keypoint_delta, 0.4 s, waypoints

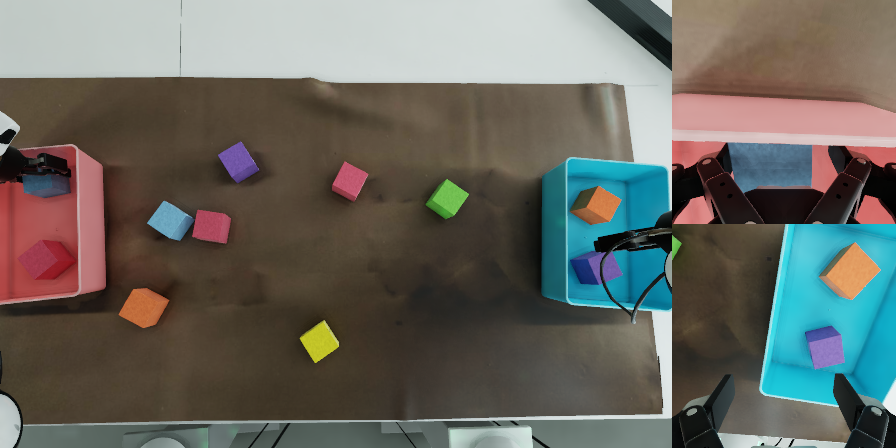R 542 673 52, 0 100 -6, 99 1 11, 88. L -630 857 217, 5 100 2, 98 -5 17, 87. Camera 899, 3 99 13, 100 -3 0

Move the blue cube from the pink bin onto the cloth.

R500501501496499499505499500 L496502500494505496486495491
